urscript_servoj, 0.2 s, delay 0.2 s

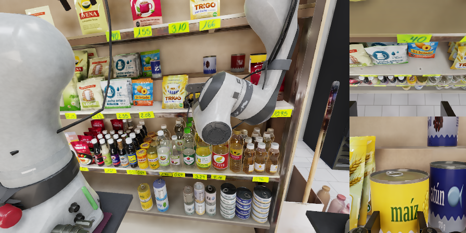R joints -5 41 48 -147 -156 83 152, 488 29 35, 99 17 -4, 17 -99 -2, 43. L joints 4 -64 5 -147 1 110 7, 325 361 388, 46 -1 -89, 0 -100 1, 88. Camera -195 -13 242, 90 21 -38, 18 -98 -10
servoj([-0.0814, 0.7195, 0.8421, -2.5645, -2.7207, 1.4437, 2.6611]) # right
rq_move(130) # right
servoj([0.0742, -1.1140, 0.0878, -2.5651, 0.0134, 1.9227, 0.1158]) # left
rq_move(0) # left

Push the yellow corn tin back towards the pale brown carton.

servoj([-0.0848, 0.6969, 0.8295, -2.5379, -2.7354, 1.4889, 2.6427]) # right
rq_move(127) # right
